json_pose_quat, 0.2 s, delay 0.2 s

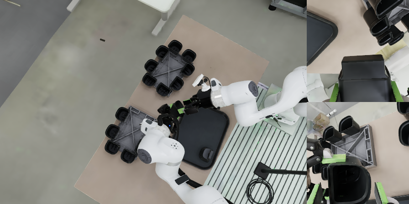R 484 -13 260, 63 50 -60, 0 -77 -64, 75. L 509 17 236, 0 -77 -64, 81 -38 45, 65. Camera 465 289 1528, 11 -19 -97, -86 -51 0
{"right": {"position": [0.484, -0.013, 0.260], "rotation": [0.319, -0.888, 0.113, -0.312], "gripper": 0.075}, "left": {"position": [0.509, 0.017, 0.236], "rotation": [0.376, 0.807, 0.412, -0.193], "gripper": 0.065}}

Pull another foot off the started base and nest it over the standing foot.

{"right": {"position": [0.464, -0.032, 0.280], "rotation": [0.322, -0.895, 0.104, -0.292]}, "left": {"position": [0.508, 0.018, 0.236], "rotation": [0.420, 0.898, 0.117, -0.056], "gripper": 0.024}}
